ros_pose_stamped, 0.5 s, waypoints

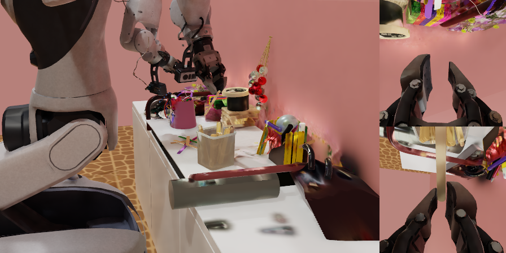R 386 -168 211, 18 -48 -86, 94 35 0, 9. L 381 241 187, 71 42 -57, -50 86 1, 20. Camera 49 -1295 466, 22 93 -29, 97 -23 0
right_pose: {position: {x: 0.3857, y: -0.1678, z: 0.2112}, orientation: {x: 0.548, y: 0.793, z: -0.153, w: 0.219}}
right_gripper: {position: 0.0093}
left_pose: {position: {x: 0.3815, y: 0.2413, z: 0.1867}, orientation: {x: -0.229, y: 0.856, z: 0.123, w: 0.447}}
left_gripper: {position: 0.0205}

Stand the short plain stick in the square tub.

right_pose: {position: {x: 0.3924, y: -0.1824, z: 0.2168}, orientation: {x: 0.486, y: 0.784, z: -0.203, w: 0.328}}
right_gripper: {position: 0.0058}
left_pose: {position: {x: 0.3816, y: 0.2409, z: 0.1869}, orientation: {x: -0.231, y: 0.854, z: 0.121, w: 0.449}}
left_gripper: {position: 0.0212}
